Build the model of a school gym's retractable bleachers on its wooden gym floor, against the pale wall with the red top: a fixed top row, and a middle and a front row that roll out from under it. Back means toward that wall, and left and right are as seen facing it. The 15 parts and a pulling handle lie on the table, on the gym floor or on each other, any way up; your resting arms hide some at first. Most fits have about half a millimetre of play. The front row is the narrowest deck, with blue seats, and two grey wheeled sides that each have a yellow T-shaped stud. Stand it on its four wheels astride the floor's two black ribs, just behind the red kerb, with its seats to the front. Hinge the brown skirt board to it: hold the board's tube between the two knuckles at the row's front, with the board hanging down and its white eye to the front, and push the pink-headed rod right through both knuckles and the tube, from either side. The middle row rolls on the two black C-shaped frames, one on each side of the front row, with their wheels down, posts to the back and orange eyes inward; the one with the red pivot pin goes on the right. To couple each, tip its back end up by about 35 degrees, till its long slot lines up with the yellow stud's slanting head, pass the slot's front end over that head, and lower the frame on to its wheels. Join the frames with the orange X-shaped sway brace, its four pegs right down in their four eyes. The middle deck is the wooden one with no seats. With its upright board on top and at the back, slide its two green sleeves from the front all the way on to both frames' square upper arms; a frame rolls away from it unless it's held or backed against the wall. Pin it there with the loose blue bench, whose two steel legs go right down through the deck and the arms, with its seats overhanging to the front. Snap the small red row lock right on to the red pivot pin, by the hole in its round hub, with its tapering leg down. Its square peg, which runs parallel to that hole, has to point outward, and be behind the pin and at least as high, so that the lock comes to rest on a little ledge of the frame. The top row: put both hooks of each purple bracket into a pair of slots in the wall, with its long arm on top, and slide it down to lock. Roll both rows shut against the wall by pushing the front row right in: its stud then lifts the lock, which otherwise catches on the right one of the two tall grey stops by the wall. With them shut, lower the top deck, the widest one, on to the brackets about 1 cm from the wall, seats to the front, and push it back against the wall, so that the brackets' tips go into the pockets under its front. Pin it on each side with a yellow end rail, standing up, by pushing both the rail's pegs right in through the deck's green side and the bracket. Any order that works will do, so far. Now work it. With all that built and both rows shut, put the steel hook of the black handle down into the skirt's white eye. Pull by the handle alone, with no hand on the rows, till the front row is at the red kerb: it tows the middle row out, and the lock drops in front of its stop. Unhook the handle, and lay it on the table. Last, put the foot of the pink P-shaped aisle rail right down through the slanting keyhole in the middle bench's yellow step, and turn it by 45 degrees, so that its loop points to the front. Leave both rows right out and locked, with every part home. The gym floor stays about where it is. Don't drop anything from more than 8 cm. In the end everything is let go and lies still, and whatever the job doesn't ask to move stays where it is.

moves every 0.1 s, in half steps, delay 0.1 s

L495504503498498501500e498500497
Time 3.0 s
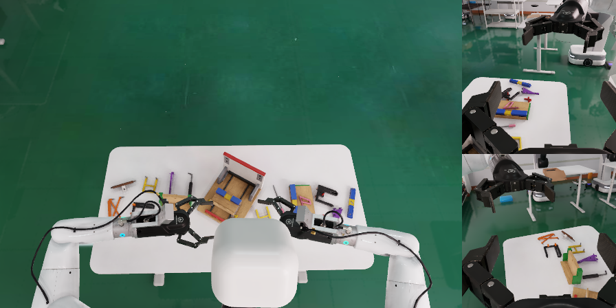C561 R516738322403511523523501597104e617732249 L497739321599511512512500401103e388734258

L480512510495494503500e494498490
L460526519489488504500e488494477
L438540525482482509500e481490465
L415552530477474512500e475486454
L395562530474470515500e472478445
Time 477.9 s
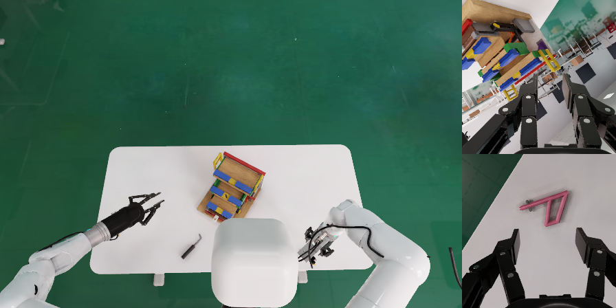C561 R589832318502600498431503572063e608701281 L439793359564542564461446574028e377709256

R492500502499462503500
R498500504498462501500
R497500502498464501500
R492500502498464501500
R494500501498464501500
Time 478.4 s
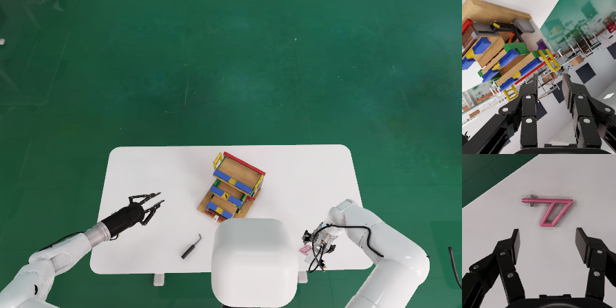C561 R589832318502600498410503543063e608701281 L439793359564542564461446574028e377709256

R494502501499462503500
R494502501499462503500
R496502500498464501500
R497502502498464501500
R494502501499464503500
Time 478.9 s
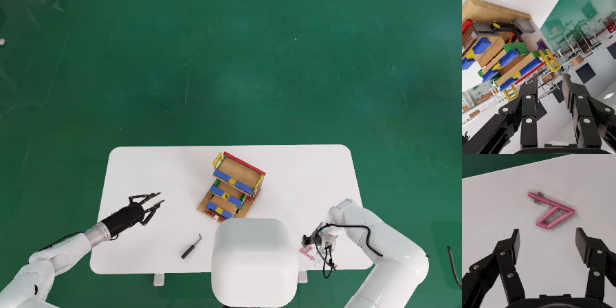C561 R589832318502600497400503508063e608701282 L439793359564542564461446574028e377709256

R494502501499464503500
R496502500499464503500
R497502502498464501500
R497502502498464501500
R492504502499462503500
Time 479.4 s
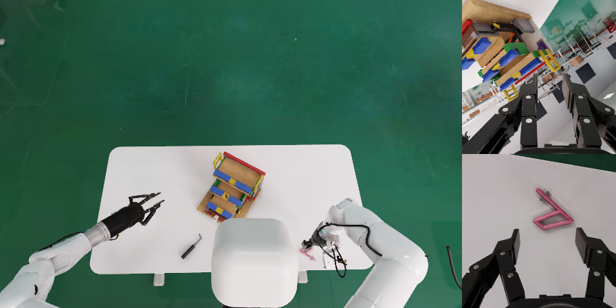C561 R589832319502600497404502473063e607702282 L439793359564542564461446574028e377709256

R494504501499462503500
R495504503500464500500
R495504503500464500500
R492506502499462503500
R495506503499462503500
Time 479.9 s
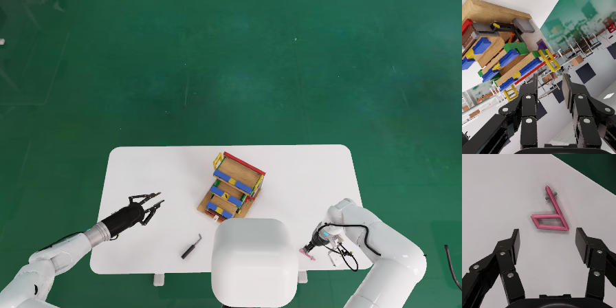C561 R588833319503600497419500441063e607702282 L439793359564542564461446574028e377709256

R495506503498464501500
R495508503498464501500
R494510501498462501500
R496510500499470503500
R495510503499478503500
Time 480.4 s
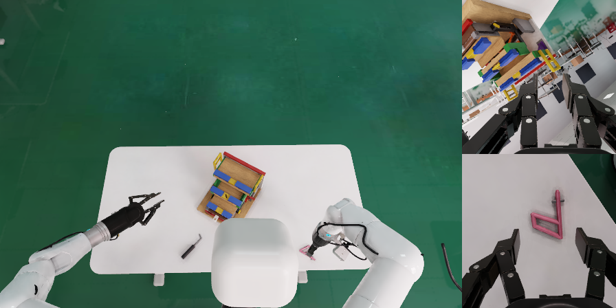C561 R588835319503600496445499417063e606703283 L439793359564542564461446574028e377709256

R497506502500490500500
R494502501
R494500501
R495500503
R497500502
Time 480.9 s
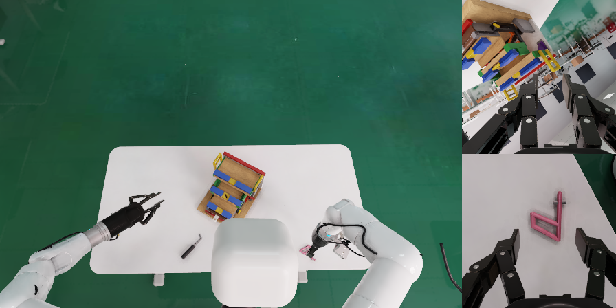C561 R588836319503600497447499415063e606705283 L439793359564542564461446574028e377709256

R497500502
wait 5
R500526500500500500493
R500552500500500500493
R499556491499500498495
R498546489
R499532494
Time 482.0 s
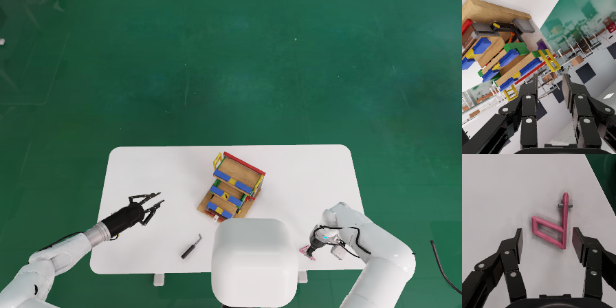C561 R587845320504600497447500415057e604709284 L439793359564542564461446574028e377709256

R501522495
R501518495
R502516496
R501512497
R501506497
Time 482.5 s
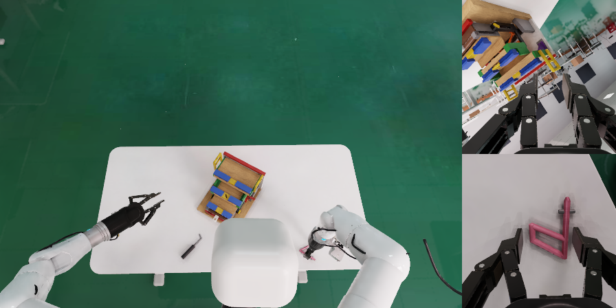C561 R587849319504600497447499415056e603712284 L439793359564542564461446574028e377709256

R501504497500498500460
R501502497500500500460
R499502494498500501460
R500502493498500501460
R500502493498500501460
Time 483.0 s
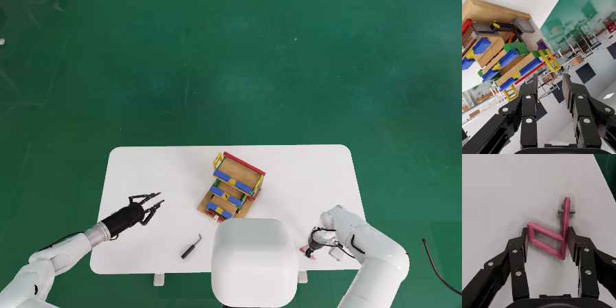C561 R588849320504600498447500415044e603712284 L439793359564542564461446574028e377709256

R500502493
R500492493
R500480493
R502460499
R502448503
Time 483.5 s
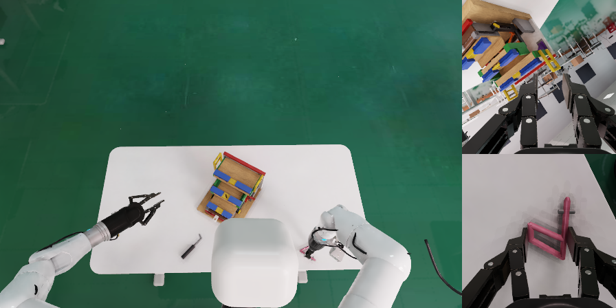C561 R587845318503600496448498415044e604710284 L439793359564542564461446574028e377709256

R504466507
R506486506
R503496501
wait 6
R498484504503496501490 L503492501507506503500
R496468505505492501490 L507482500513510506500
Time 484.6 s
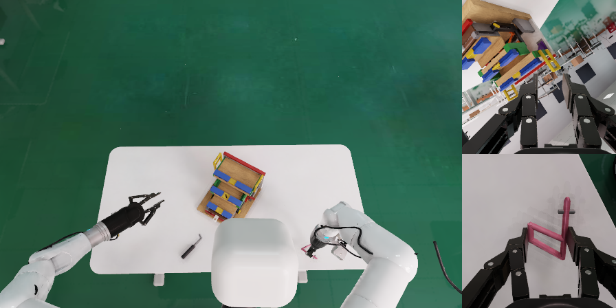C561 R587840319503600497449499414044e606705283 L439792359564541564462444574028e377709256

R494448513507490500490 L527468502518518510500
R490436518508490502490 L543458502523522514500
R483430526507488503490 L551448511527522514500
R483430526503488505490 L554452512526522512500
R477432528503488505490 L555458514524522513500
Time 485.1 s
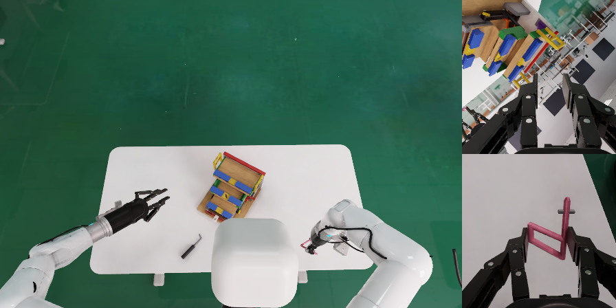C561 R583825322500600501459501409044e609698281 L448783360571537560483426566028e378708258

R478432529505490504490 L563456511524522513500
R476434530505488504490 L564456513524522513494
R472434531505488504490 L562460514523522512494
R470436532507488503490 L565460515524522513494
R468436533509488504490 L568462513524522513500
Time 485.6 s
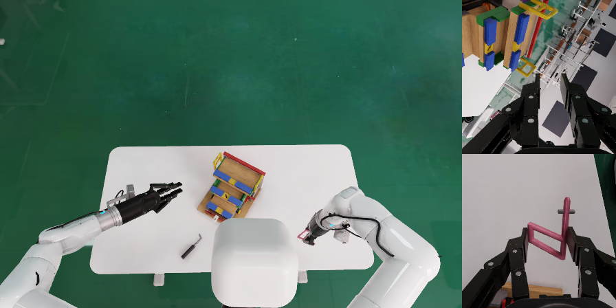C561 R576809328496600504468503405044e608690281 L463774363577535553505414550022e380707263

R468438533509486504490 L568462513526522512500
R468440533509486504490 L567466514524522513500
R465440535509486504490 L568468513523522512500
R465442535509486504490 L569466515524522513500
R464444538511486503490 L570470512524524513500
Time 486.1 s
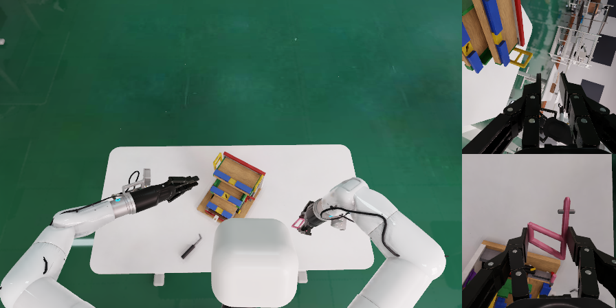C561 R568794335491599511479509403044e607683282 L479766366582534545523407528021e384706271

R463444539511486503490 L572468511527524514500
R458446539514484503490 L573470510527524514500
R459448541514484503490 L572470511525524515500
R459450541514482503490 L570472512525524515500
R457450542514484503490e489472502 L573472510527526514500
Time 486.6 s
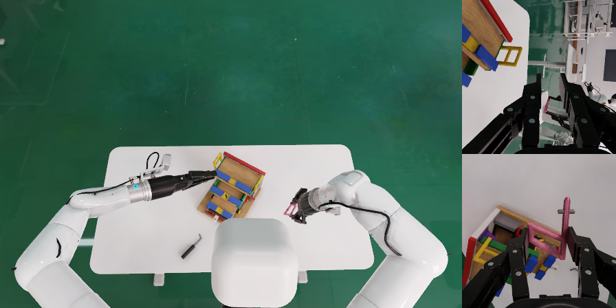C561 R558781345486597520493519402044e604678282 L495760369586536536539408500021e392703282

R455454541515484505490e491474501 L571476509527526514500
R455452546516484504490 L570476507527526514500
R455458546516484504490 L566480505525526515500
R452460548518482503490 L561482505526526517500
R453464547518482503490 L549488504522522513500
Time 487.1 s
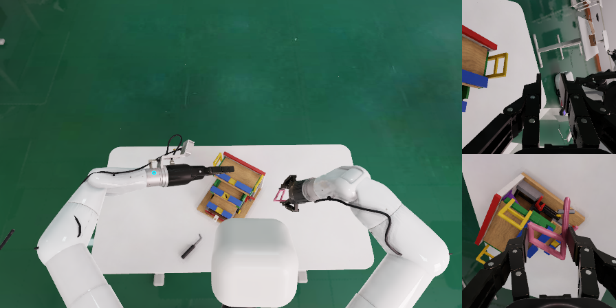C561 R547770355478593531506533406044e603675283 L509755371587541526548418469021e402700293

R451466546519480505490 L536494502517516509500e539502526
R451470546517480506490 L521500499508508505500
R451474546515480505490 L510504497
R448476545515480505490 L503504498
R447480541512480504490
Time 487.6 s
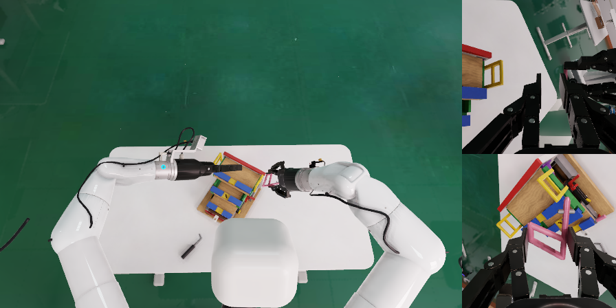C561 R534761368467585540524549416044e601676285 L514754372587543523549423459021e408699297

R466492525507486503490
R468496521507488503490
R468496521508488505490
R470496520508490505490
R476498514505492501490
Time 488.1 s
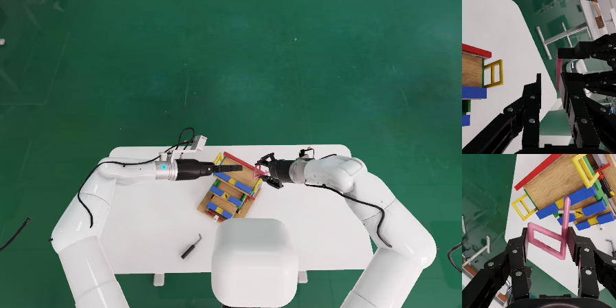C561 R527759373461582542531554422044e599679287 L514755372587543523549423460021e408699297

R481498511503492501490e491522512
R481498511504494502490e493524511
R486512504501496502490
R485510502503494501490
R484502508504494502490
